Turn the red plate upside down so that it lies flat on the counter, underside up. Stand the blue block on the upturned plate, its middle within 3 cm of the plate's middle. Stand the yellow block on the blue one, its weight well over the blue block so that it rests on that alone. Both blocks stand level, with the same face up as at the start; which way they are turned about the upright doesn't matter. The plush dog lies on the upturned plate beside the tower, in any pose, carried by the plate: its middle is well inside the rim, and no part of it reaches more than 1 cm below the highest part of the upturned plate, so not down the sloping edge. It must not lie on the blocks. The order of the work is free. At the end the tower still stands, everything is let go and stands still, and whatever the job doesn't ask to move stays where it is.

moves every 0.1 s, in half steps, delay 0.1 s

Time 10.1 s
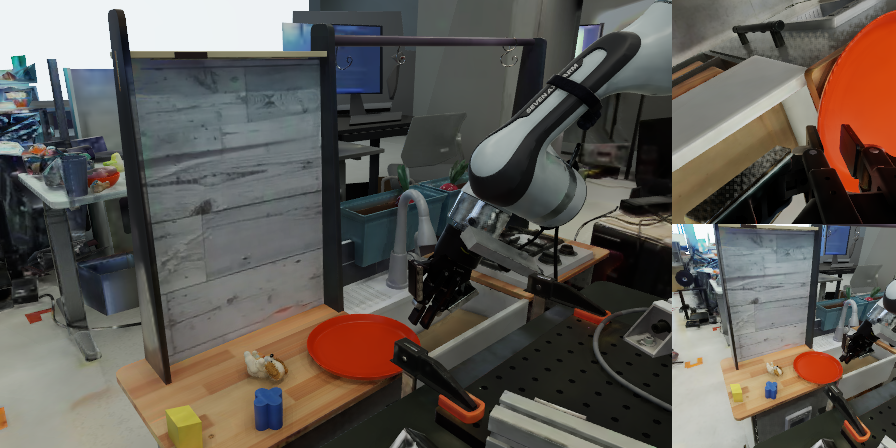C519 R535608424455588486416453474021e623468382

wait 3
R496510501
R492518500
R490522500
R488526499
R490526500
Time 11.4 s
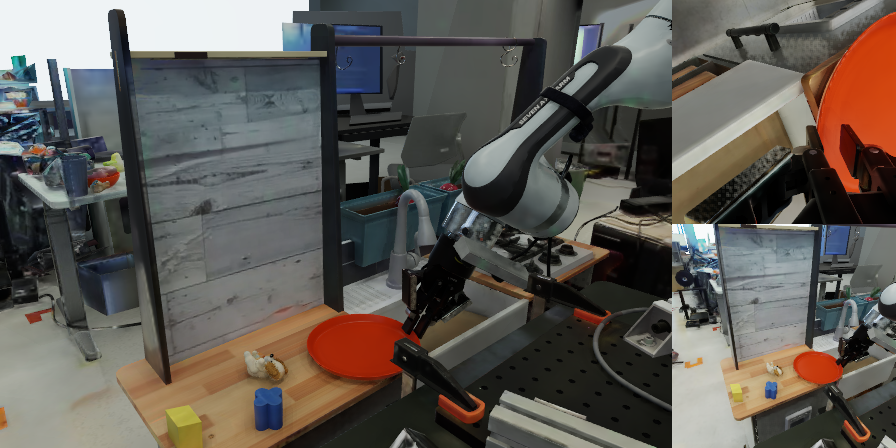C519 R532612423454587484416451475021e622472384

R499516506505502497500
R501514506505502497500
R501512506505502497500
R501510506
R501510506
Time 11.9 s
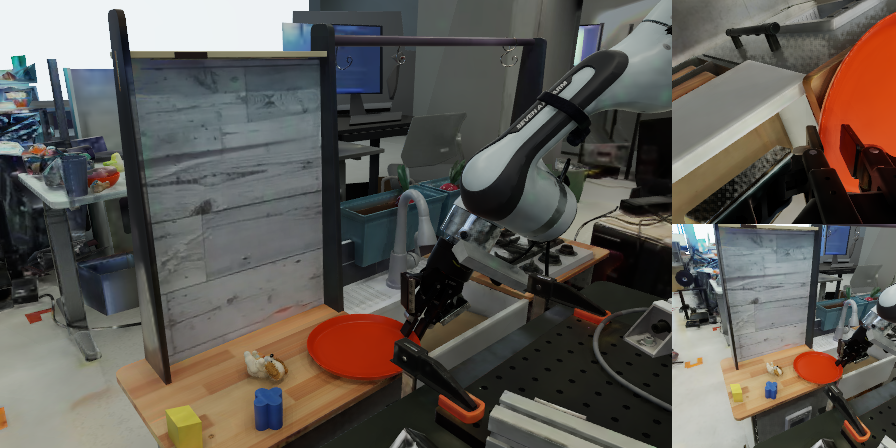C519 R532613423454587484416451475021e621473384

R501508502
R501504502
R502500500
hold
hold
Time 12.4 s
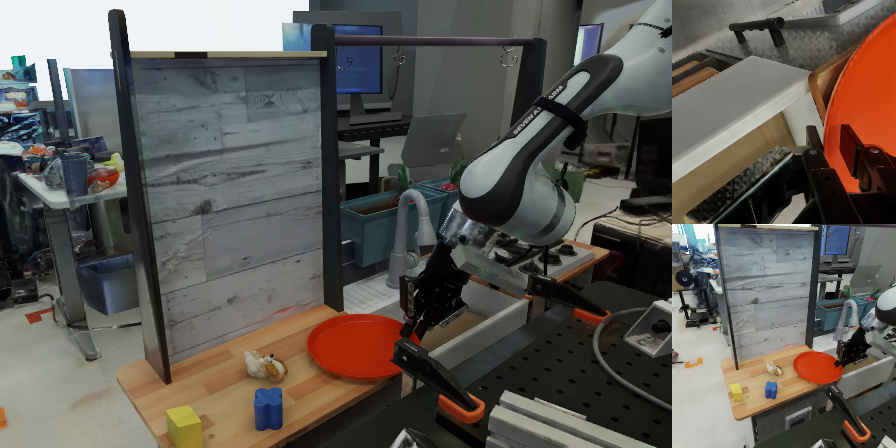C519 R531615424455588486416452474021e620473385

hold
hold
hold
hold
hold
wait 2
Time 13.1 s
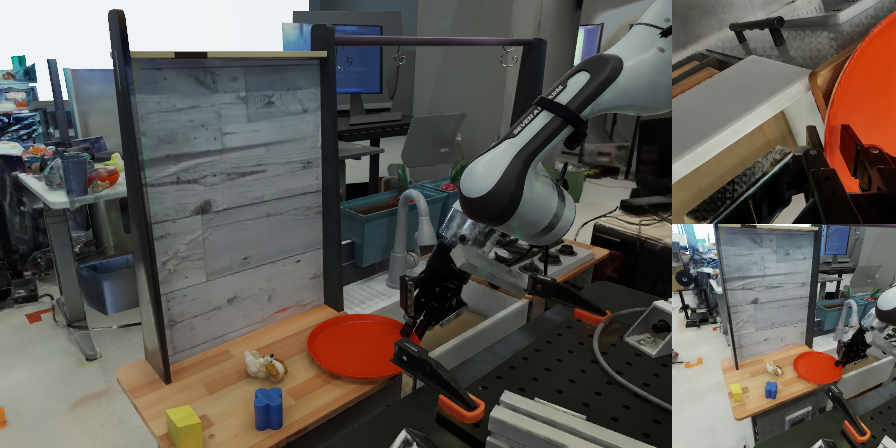C519 R532615424455588486416453475021e620473384

hold
R501500496
R501500496
R501500496
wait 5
R500500500500498500478
R500500500500498500478
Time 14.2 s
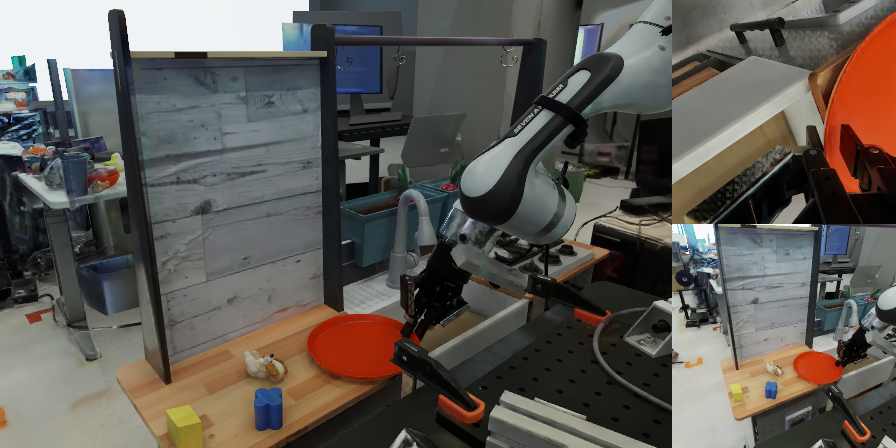C519 R532614424455588486416453475020e620473384

R500500500500498500482
R500500500500498500490
R500500500500498500491
R500500500500498500491
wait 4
R498476501507496497491
R495450503512492493491
R491414504521486489491
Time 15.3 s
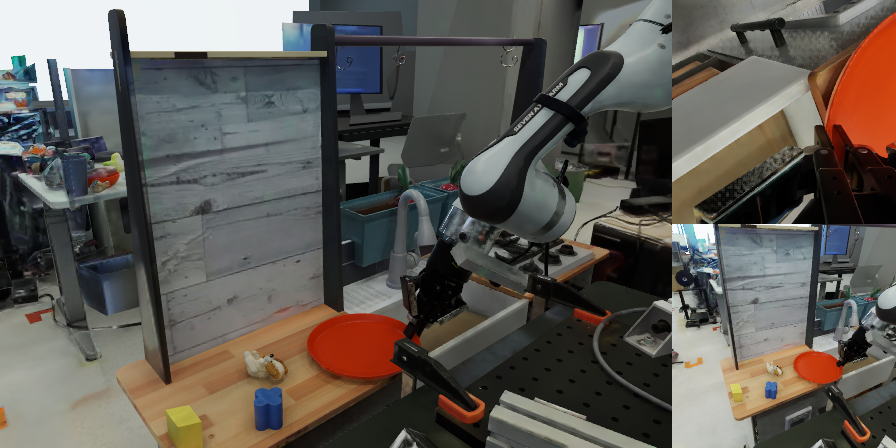C519 R532613424456589486416453473009e619470384

R488388506526482484491
R492368500534480479492
R499360496539480474493
R504368491541478473493
R507378489543478473493
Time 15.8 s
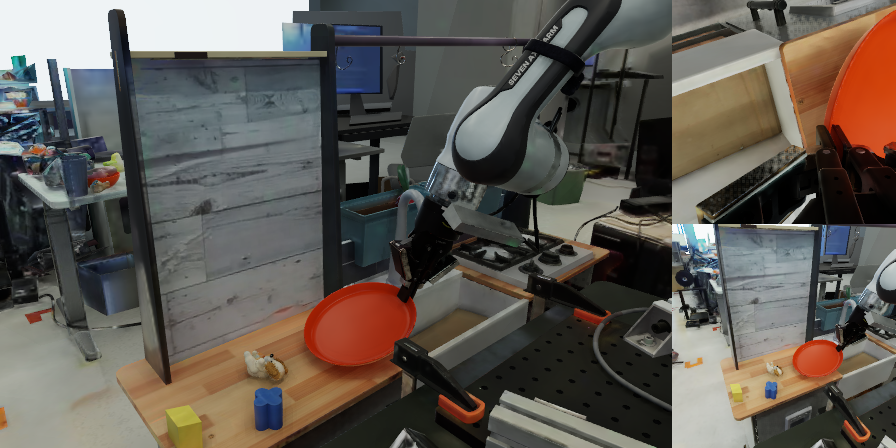C519 R529595425466594496417468455006e609451379

R502388490543478473493
R496396493543478475493
R486408497542478477493
R478418499542478479493
R471432499539476480494
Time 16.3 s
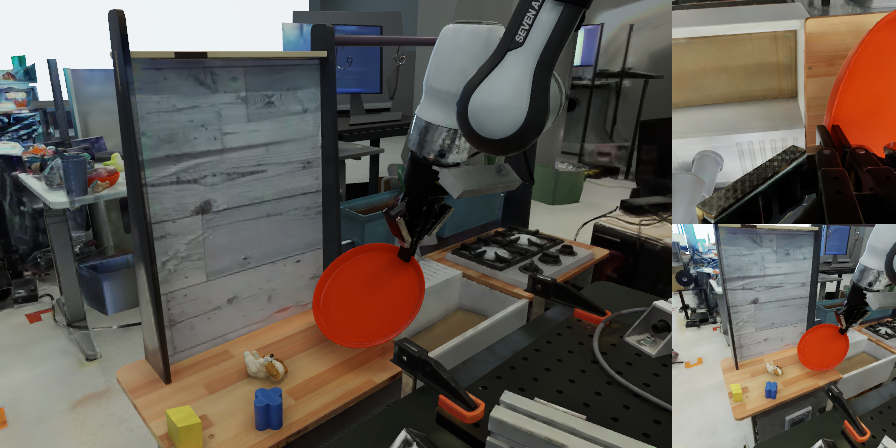C519 R528577426483597517423498437006e588429364

R464442498539476480494
R459454499537474482494
R457460500537474482494
R451466507536472480494
R448472512536472480494
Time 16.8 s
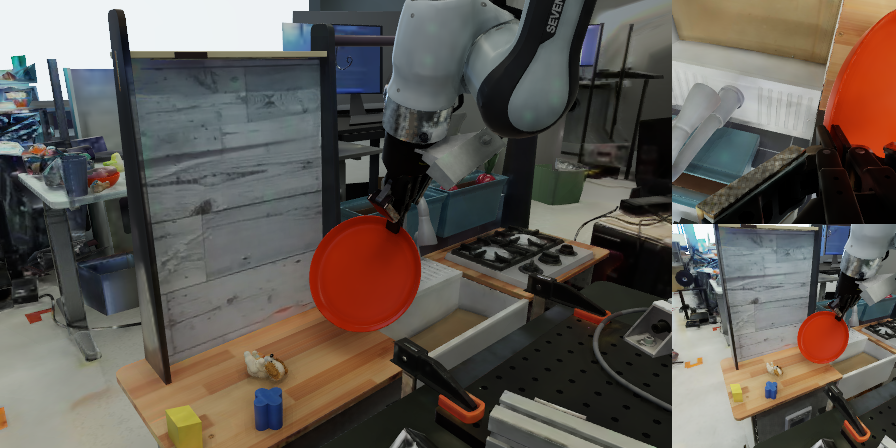C519 R523566426493591540436526428006e568422348

R447478516536472478494
R452484522536474476494
R449492523537474474494
R449498523537472474494
R448504521537470472494
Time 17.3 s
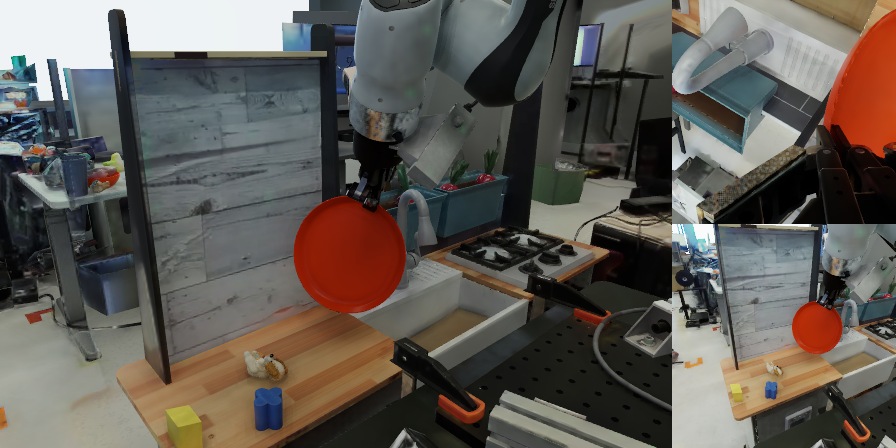C519 R513557429497580560453552429006e559421337

R450508519537470472494
R449528517537470472494
R448546512537470472494
R449562509537470472494
R452572505535470473494
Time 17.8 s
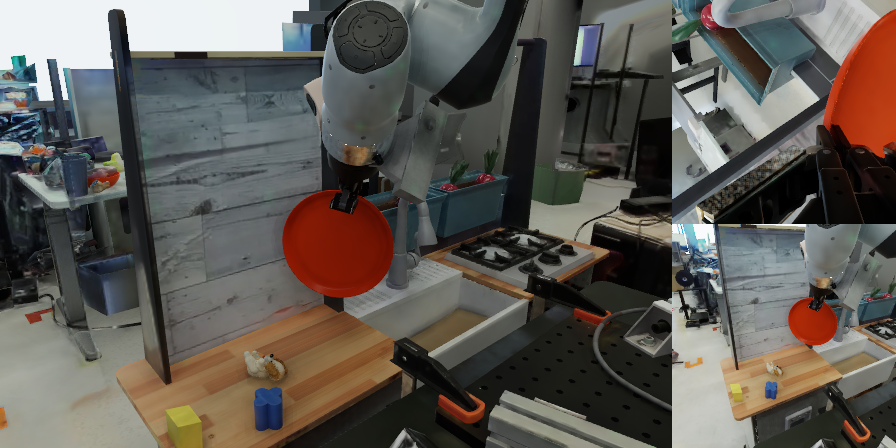C519 R505555432498563578475575439006e552424332

R463566502525478479494
R467564501521480482494
R471560499520480484494
R474556498518480484494
R479554495514482485494
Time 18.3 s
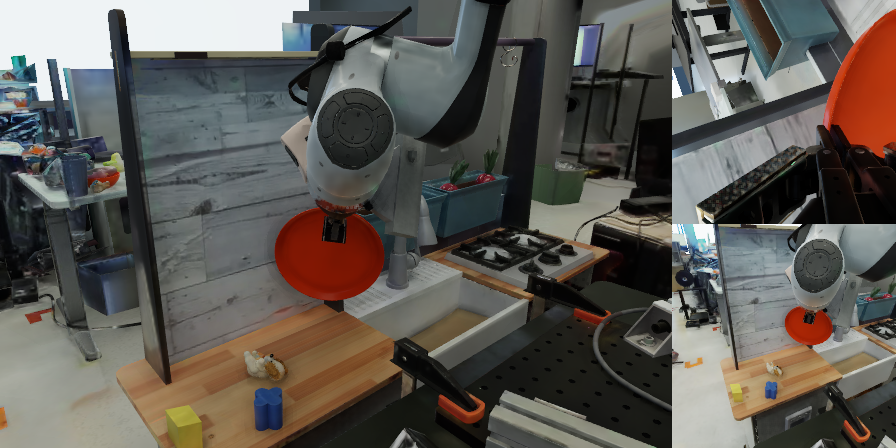C519 R500561432495548588490587452006e542432330

R481552494511484486494
R483550494511486488494
R483552494511486488494
R483552492511486488494
R485552492509486490494
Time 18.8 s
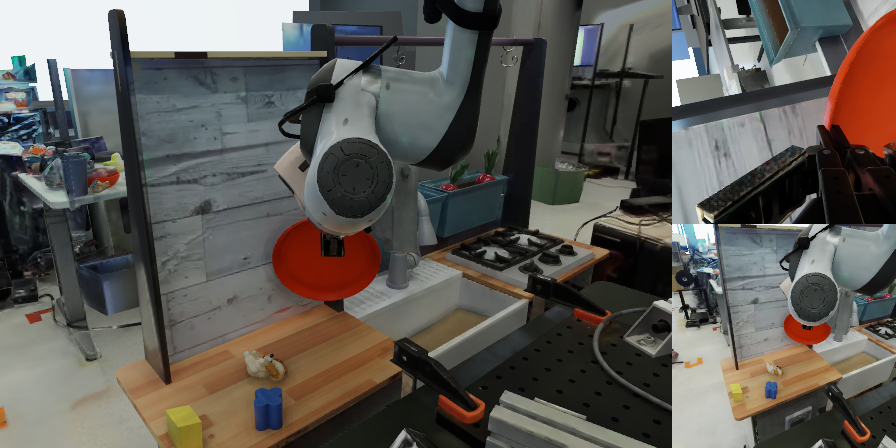C519 R498564432492540591499591460006e538437328

R487548493506488493494
R491544494501490494494
R493540494499492496494
R495536495499494496494
R496536493499494496494
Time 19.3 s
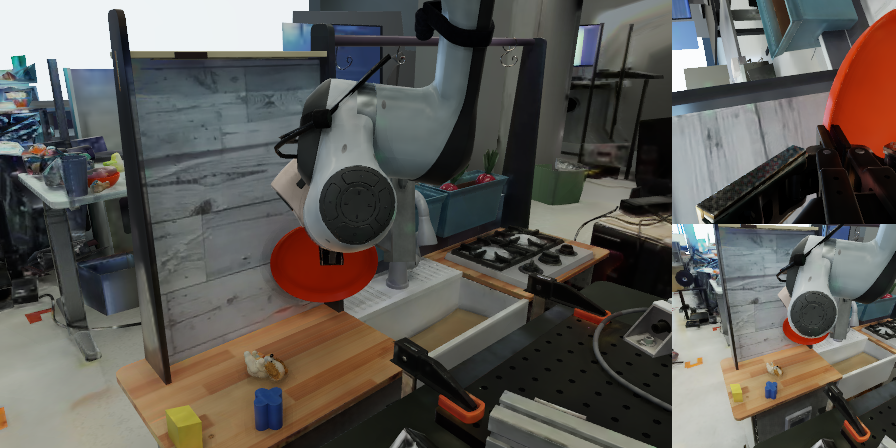C519 R497566432490537593503593463006e535440328

R497536493497494495494
R497534493
R499524496
R498514500
R500504502
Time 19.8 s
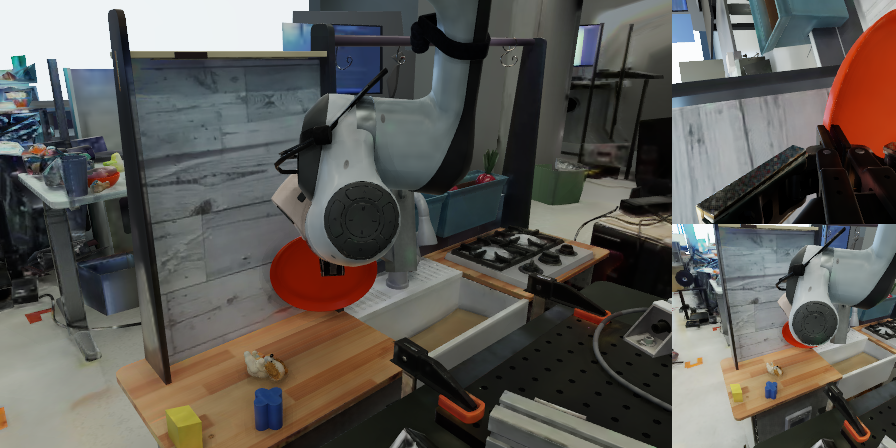C519 R496571431488537592505593463006e533442328

hold
R501496502
R504498501
R504498499
hold
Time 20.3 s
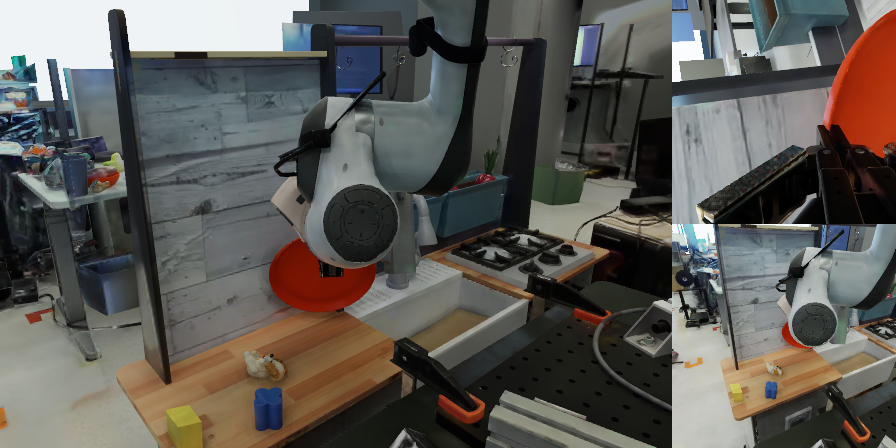C519 R496571431488537592505593463006e533443328

R501498496
R501498496
R501496496
R500496498
R500496498
hold
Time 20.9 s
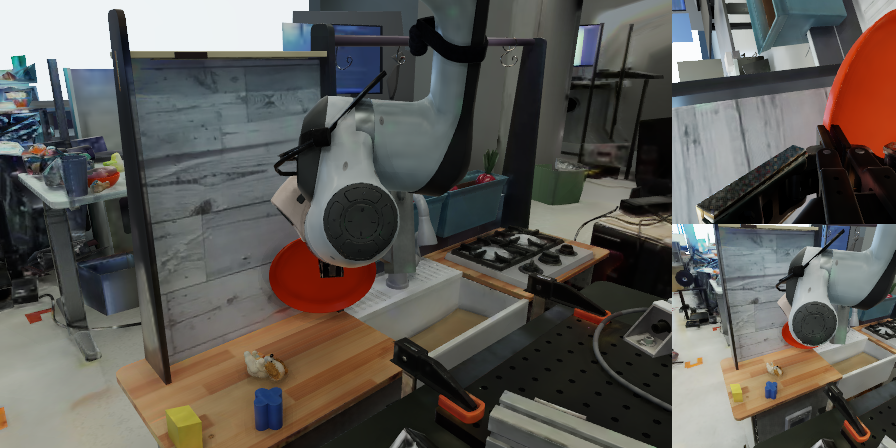C519 R496571431488538592505593463006e533443328

hold
R504500499
R504500499
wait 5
R500508500
R500516498
R500522498
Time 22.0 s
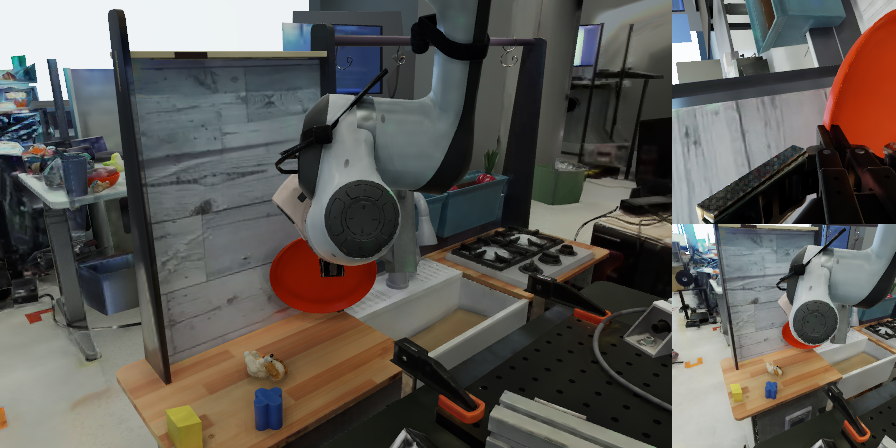C519 R496571431488538592505592462006e534442328

R502526500
R501526504
R501526506
R498526508
R496526509
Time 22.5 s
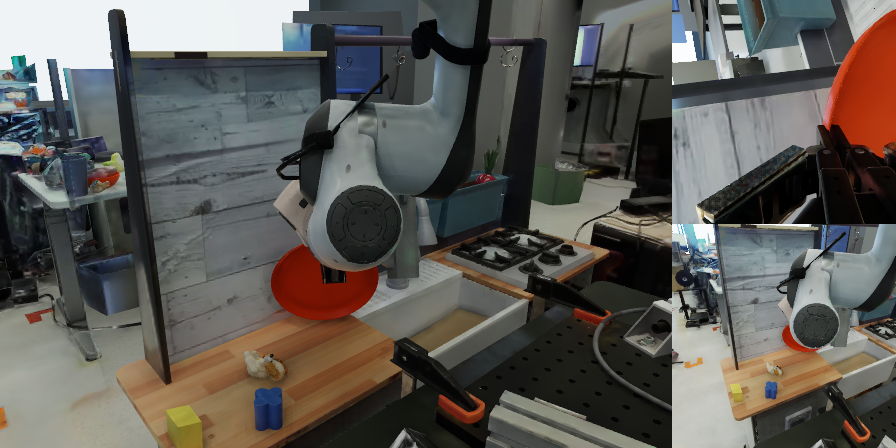C519 R497573430489540591506592461006e533443329

R495524511
R493524511
R493524511
R493524511
R493524511505500503540
R493524511505500503540
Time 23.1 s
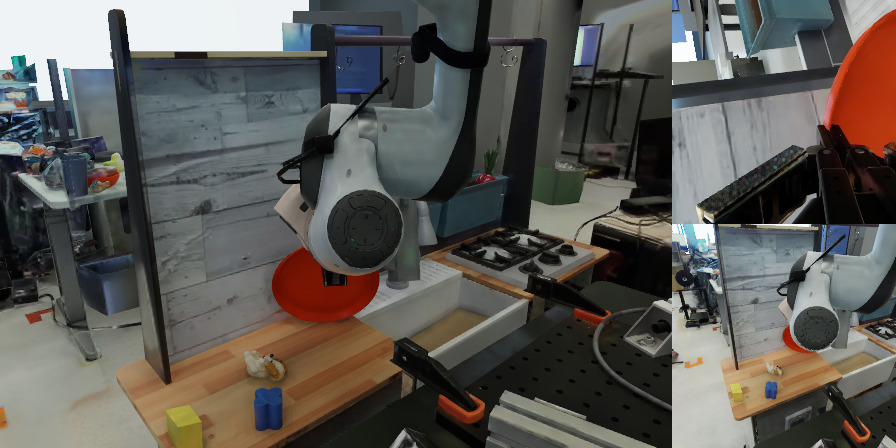C519 R497574430489539591506592461007e533444329

R496524509503500503540
R496516507503500503532
R497504505501500502522
R497494503501500502512
R498490501
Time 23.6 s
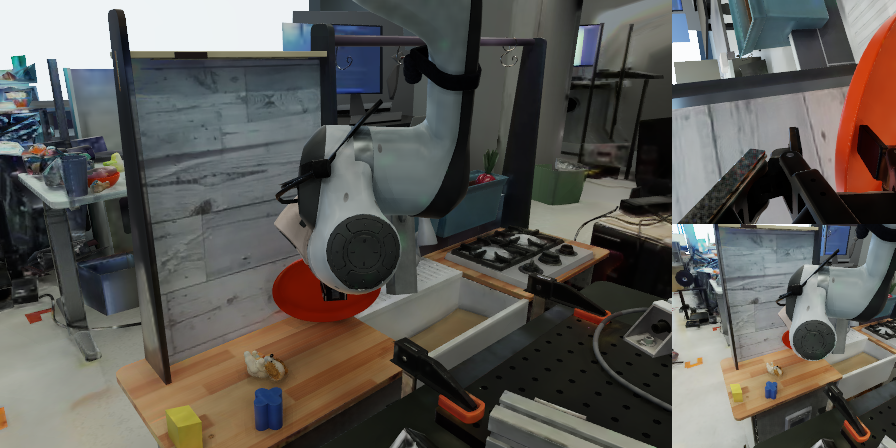C519 R496578431488538592505593463048e531448330

R500490500
R502492499
R505492497
R505492497
R505492497
R505492497
R505494497
R507498477494502499500
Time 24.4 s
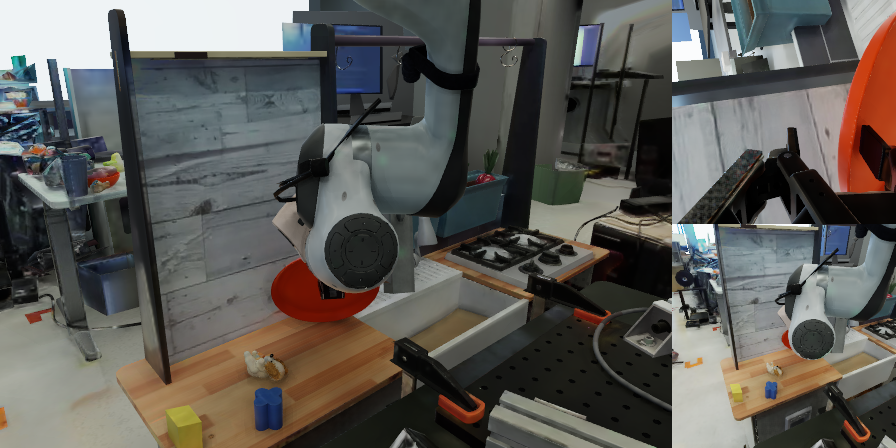C519 R496578431488537592505593463050e531448330

R510502455490500498500
R509524434484500496500
R508544420478500497500
R505540435481500495500
R504556446478502497500
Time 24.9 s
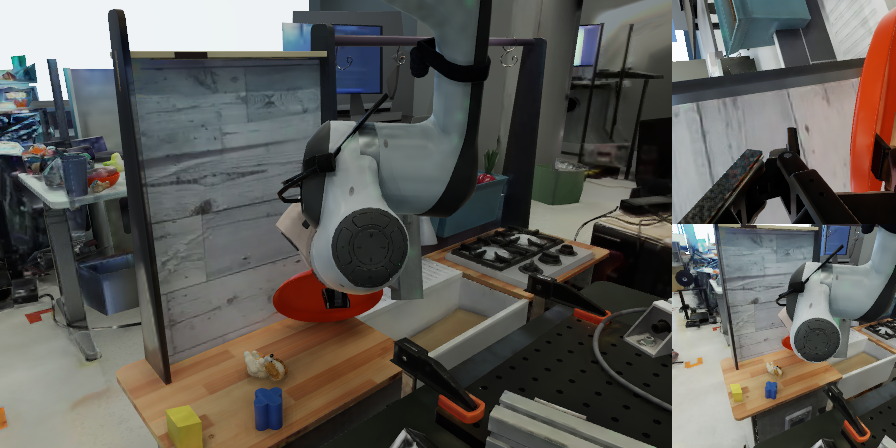C519 R498580424488543589506590457050e532445329

R505570454474502496500
R504568464474504496500
R504584472470504495500
R503600478468502495500
R497592487473502494500
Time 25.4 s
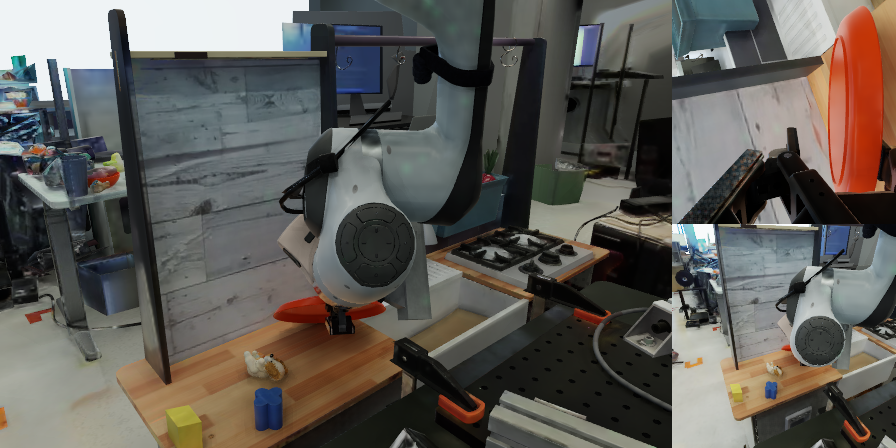C519 R499589415489556582506583444050e532446331

R494596490471500493500
R492598490469498493500
R490594491469496493500
R489588493471496493500
R489576495477496495500
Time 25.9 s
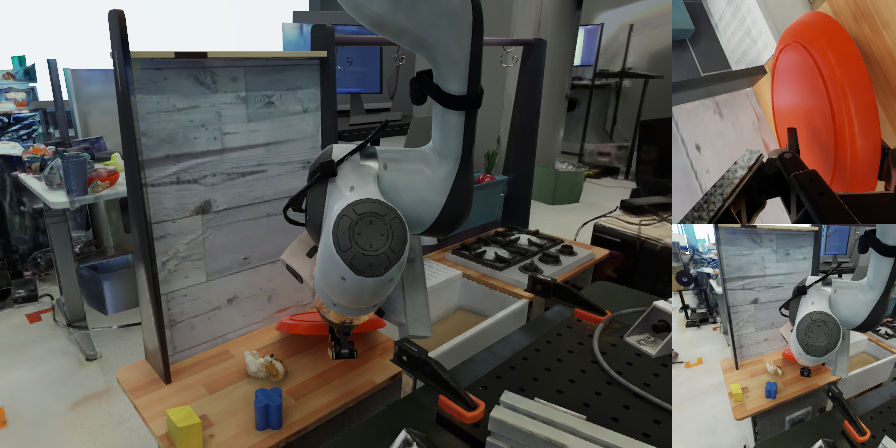C519 R500602412491570571507572431050e532451338

R487568495481496494500
R488554489483496494500
R488542481485496494500
R491534475484496496500
R492530472484498496500
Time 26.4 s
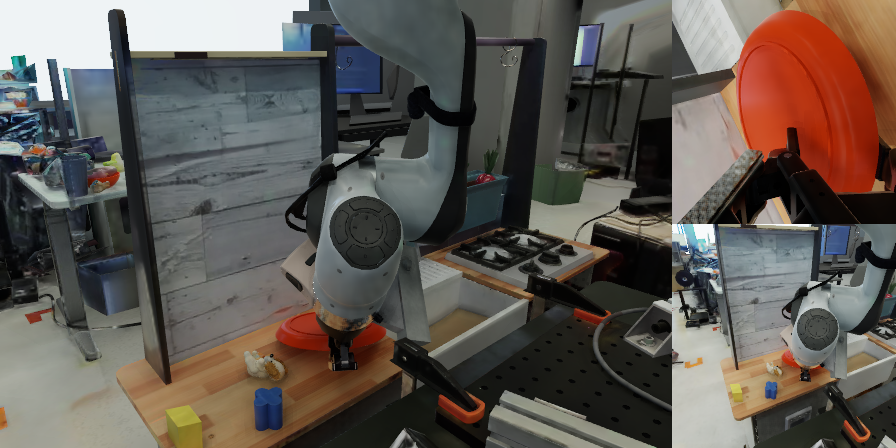C519 R500608411492576564508565424050e533455342

R494526474485498494500
R495522476487498495500
R495520476487500495500
R497518477486500497500
R497516477486500497500
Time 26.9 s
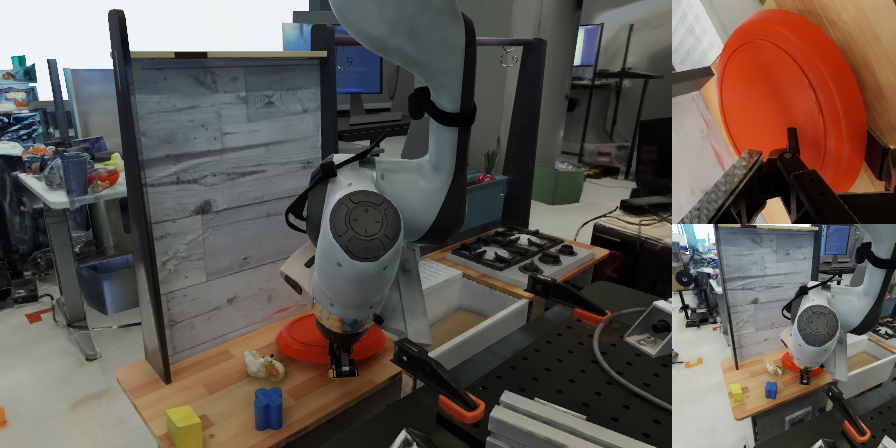C519 R500610407492580559510560421050e533455342

R496514483489500495500
R497512487493500496500
R494510490495500497500
R494510492
R496510493
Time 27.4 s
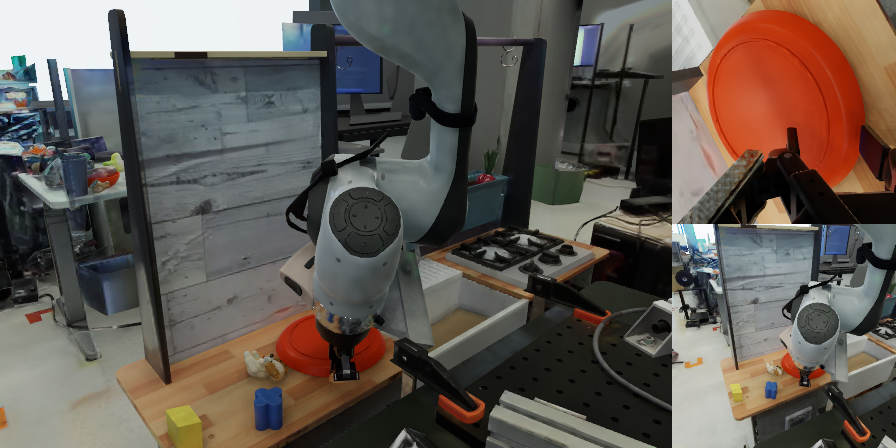C519 R500611405492582557510558419050e533455343

R496510493
R495510495
R497508497
R498506500
R500506502
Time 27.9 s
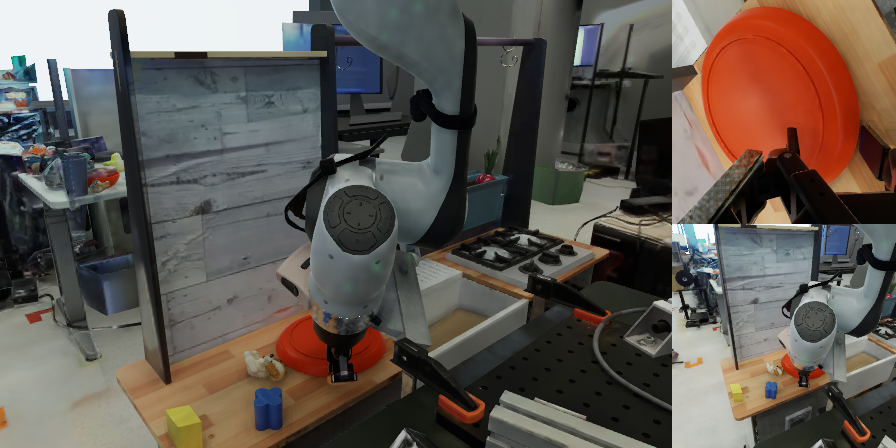C519 R500611404493583556510556418050e533455343

R500506500
R500506500
R500506500
R500506500
R500504500
hold
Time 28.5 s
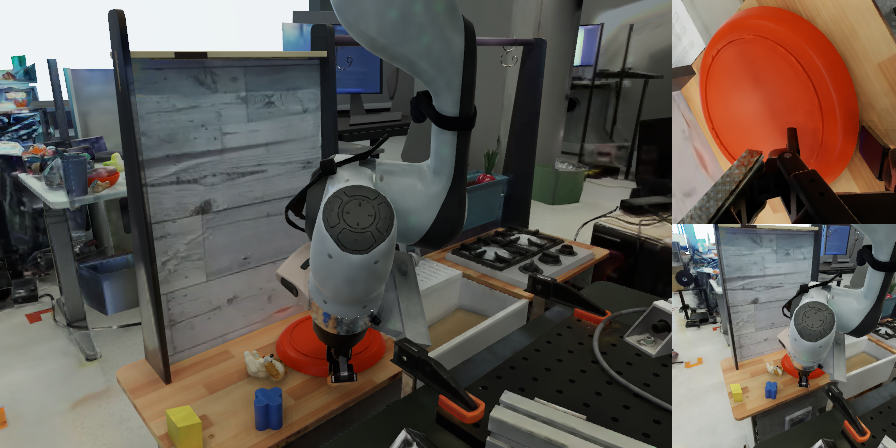C519 R500612404493583555511556418050e533455344

hold
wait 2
R500480500498506501500
R500460500493510503500
R498438500489518502500
R496418501485524503500
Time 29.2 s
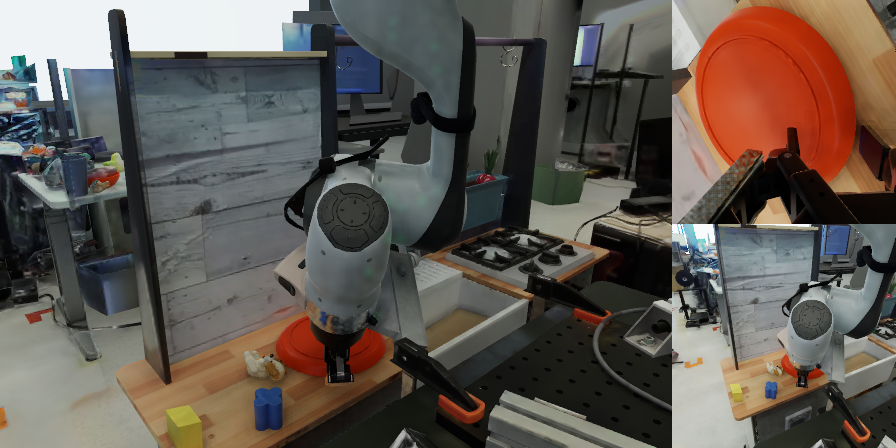C519 R499611404495584554507554416050e534455344

R482416496481532504521
R470424487479536503521
R460446478477538503518
R455466471475540502508
R457482472473540500500
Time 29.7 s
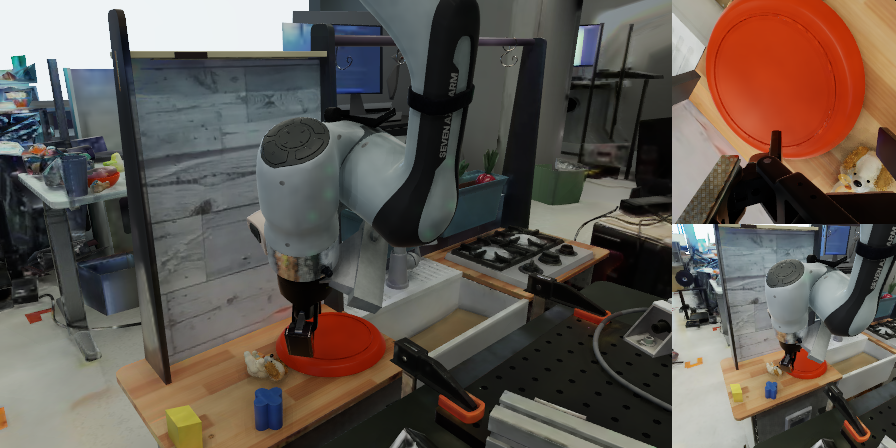C519 R490601404501591542485542411071e538448345

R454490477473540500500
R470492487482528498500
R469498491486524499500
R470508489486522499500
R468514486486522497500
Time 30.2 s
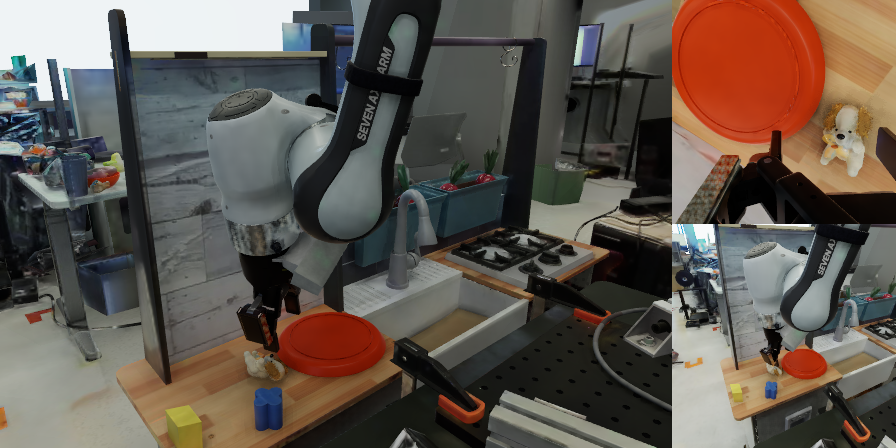C519 R481599401507596528464529411071e542448351

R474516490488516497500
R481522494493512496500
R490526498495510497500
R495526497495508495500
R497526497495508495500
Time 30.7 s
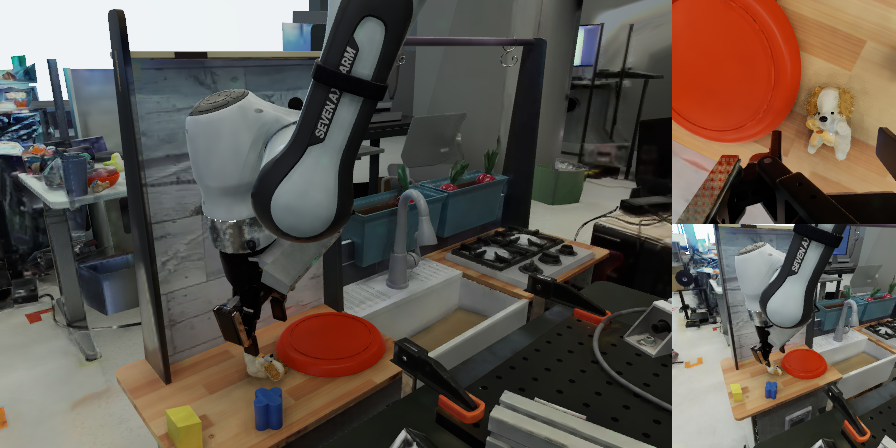C519 R475601400508597522455523414071e542452354

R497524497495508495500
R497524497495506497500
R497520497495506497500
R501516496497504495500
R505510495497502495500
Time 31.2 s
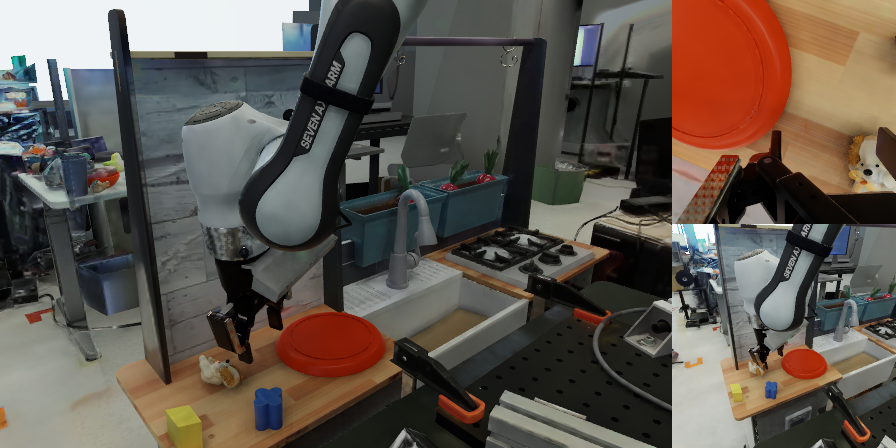C519 R473604400508598519451520415071e541456355

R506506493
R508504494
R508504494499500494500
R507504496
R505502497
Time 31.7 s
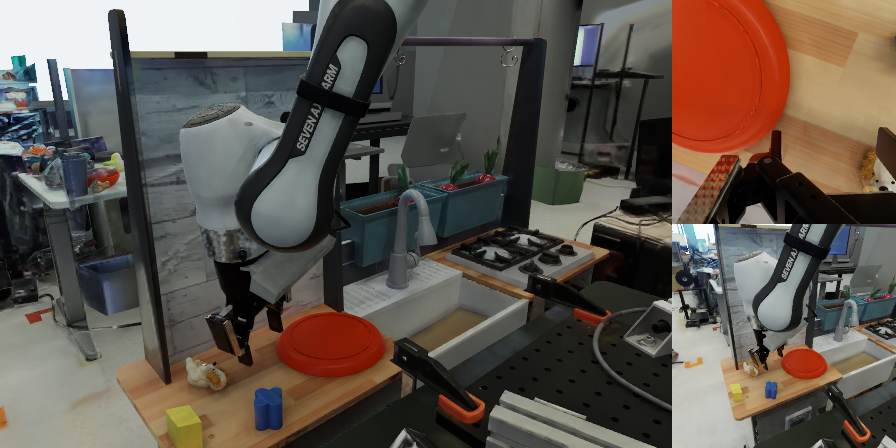C519 R474605400509598518451520415071e541457356

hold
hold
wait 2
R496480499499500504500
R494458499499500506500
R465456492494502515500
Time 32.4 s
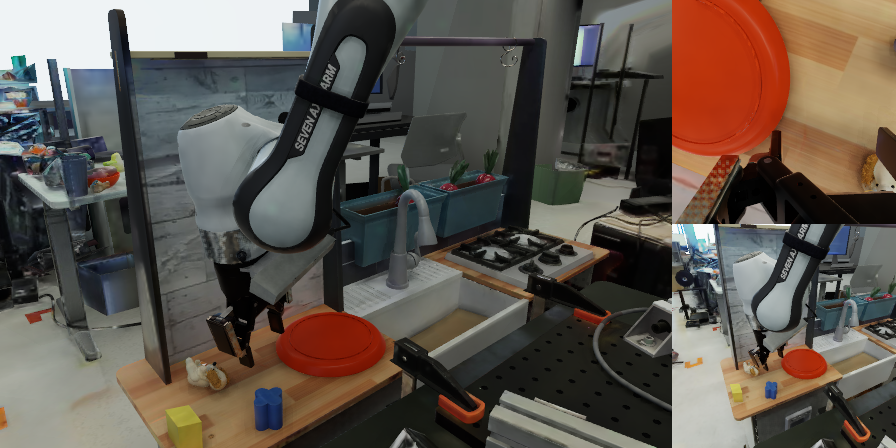C519 R474605400510598517451520415071e541457356

R442456486491502521500
R428472483488502526500
R429488486490502524500
R437500489491502522500
R445510491491502521500
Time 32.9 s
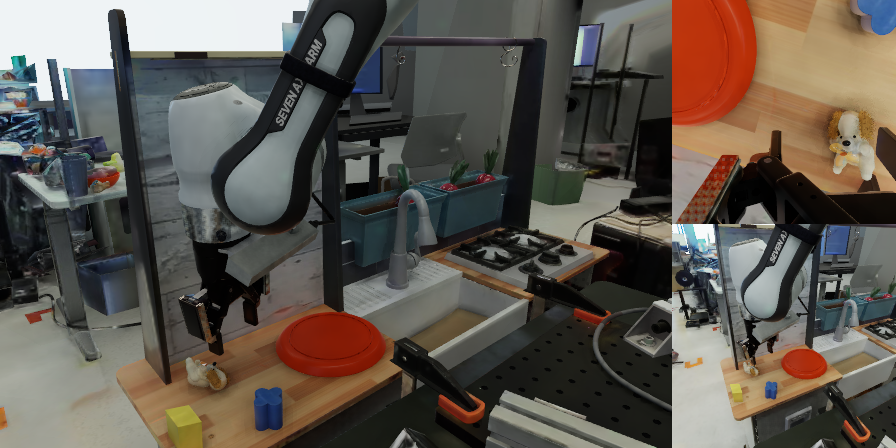C519 R463599397500599512448511415071e542456357

R460514495494502515500
R469520499495502513500
R475522500497502512500
R477522501497502512500
R479520501497500512500
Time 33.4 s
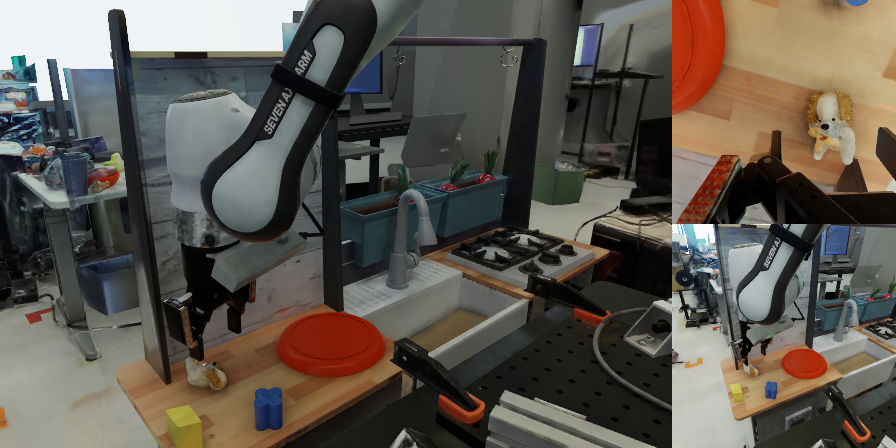C519 R457602396494599509447505416071e542460358

R482520500498500510500
R482518500498500510500
R480518499498502510500
R484512500498502510500
R485508501498500508500
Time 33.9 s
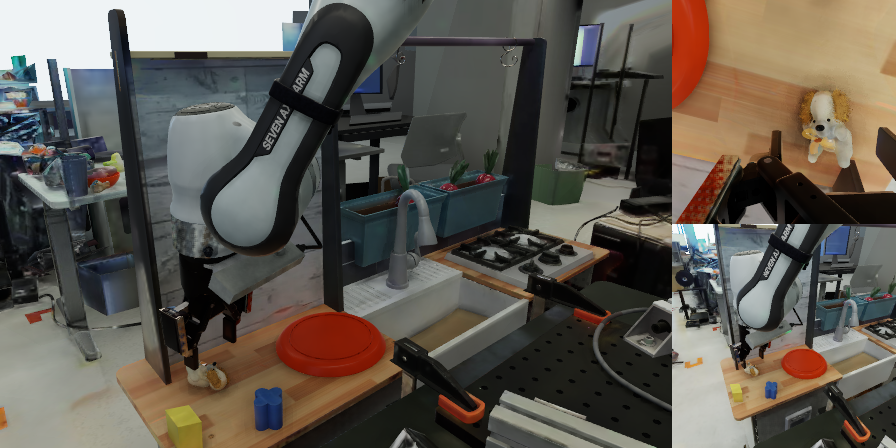C519 R455605396492599508446502416071e541463359

R489504502498500508500
R491502502499500506500
R493500503499500506500
R493500503499500506500
R496500501
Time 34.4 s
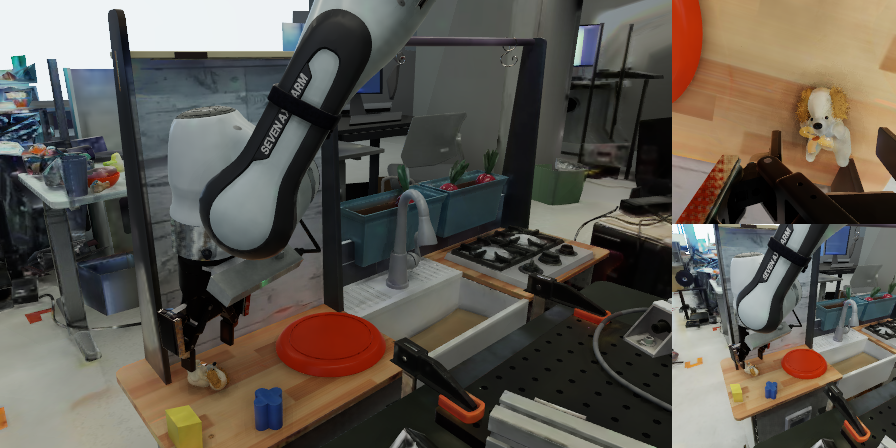C519 R454606396490599508446501416071e541464360

hold
hold
hold
hold
hold
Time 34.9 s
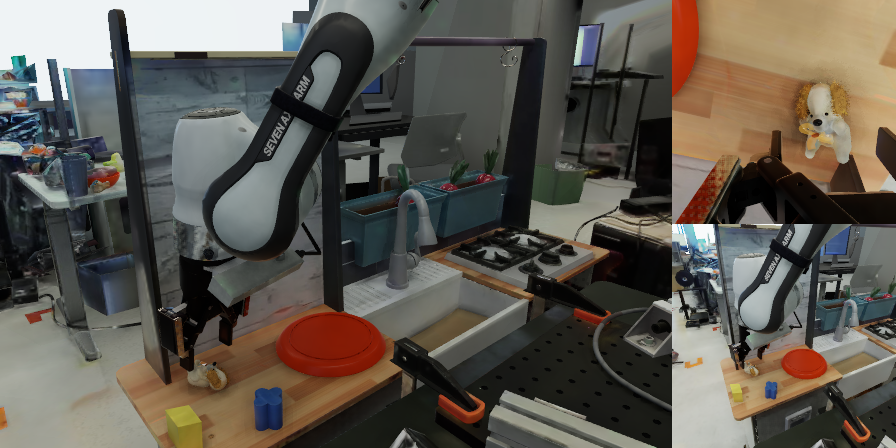C519 R454606396488599507446500416071e542465360

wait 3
R502522500
R500544500
R500558502
R494562507
R491550512
R491534514
R489518514
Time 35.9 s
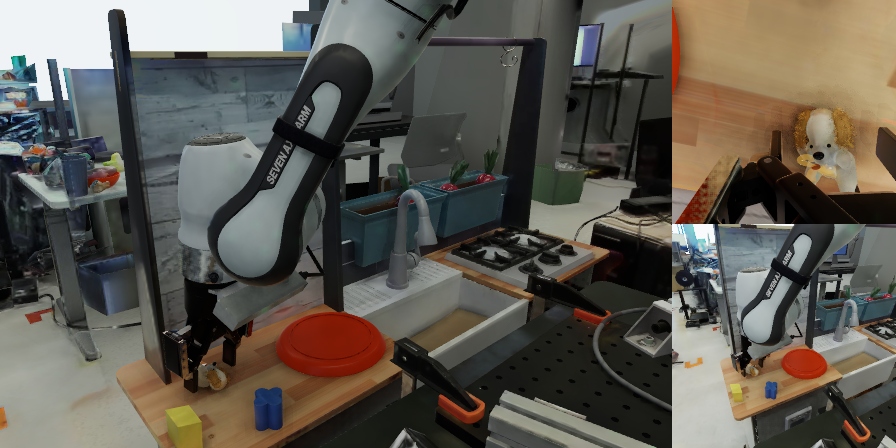C519 R455614394488599505446498416071e541471361

R489508514
R491504512506500499460
R491504510504500499460
R494506509504500499460
R494506507504500499460
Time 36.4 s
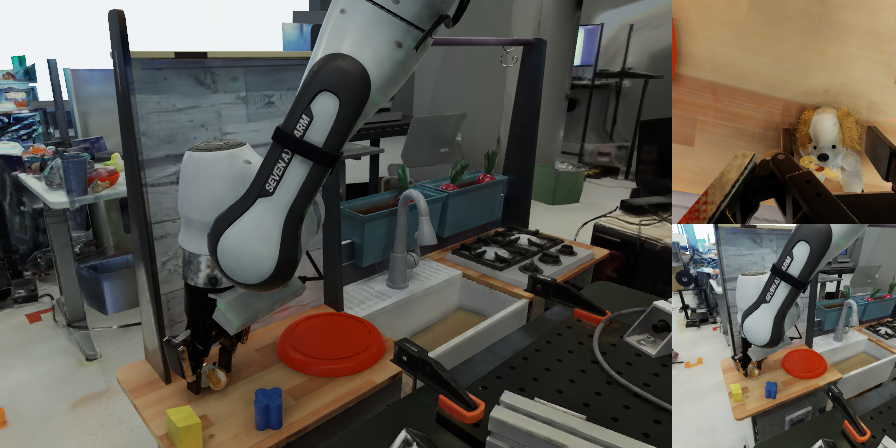C519 R454615395488599506446498416052e540473361

R497506505504500499460
R497504503502500499463
R500502502500502500473
R502502500500502500478
R504476499500504500478
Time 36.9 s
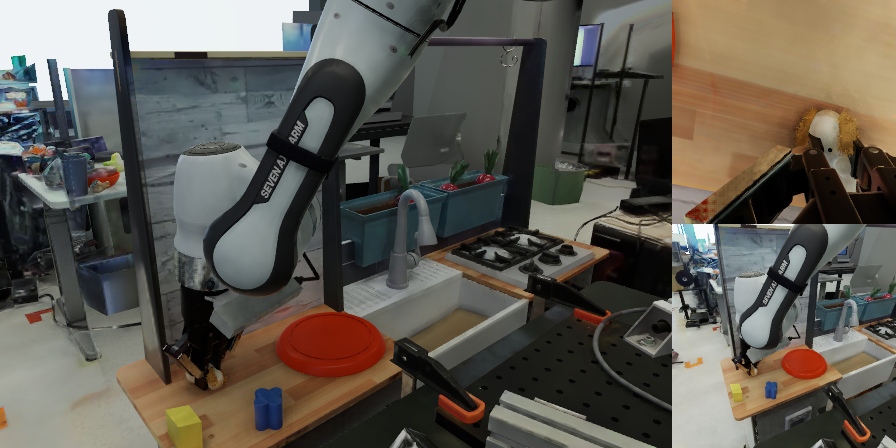C519 R453616396488599508447500415021e539473360

R507448497500506500479
R523422499500514500490
R543402500499522498490
R578414502499528498490
R604434502499530498490
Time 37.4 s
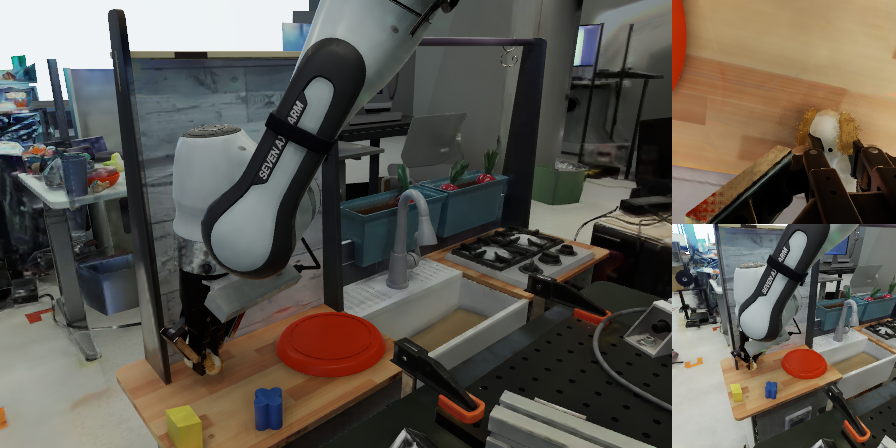C519 R453609398487599509441500419021e540468360

R619454501497530497490
R624470506497530497490
R621476512496530499490
R613476516496530499490
R603478524496524499490
